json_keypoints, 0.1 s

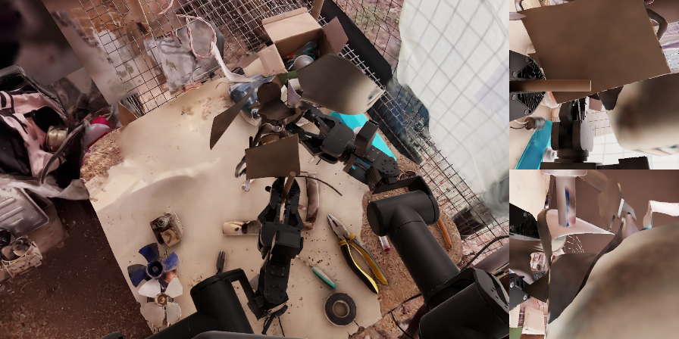R 607 19 159, 46 89 1, 89 -46 1, 38. L 438 2 155, 99 -1 -13, -3 -99 -12, 12. Camera 141 17 920, 38 7 -92, 16 -99 -1
{"right": {"points": [551.1, -86.9, 158.6, 581.1, 32.9, 159.0, 632.7, 5.8, 159.8]}, "left": {"points": [319.3, 3.0, 170.4, 438.0, -14.4, 153.4, 438.8, 17.5, 157.3]}}

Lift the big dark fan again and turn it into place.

{"right": {"points": [551.2, -88.2, 155.7, 573.3, 35.7, 155.2, 640.8, 0.2, 156.9]}, "left": {"points": [318.5, 3.5, 166.8, 436.9, -21.5, 148.6, 438.1, 25.9, 154.5]}}
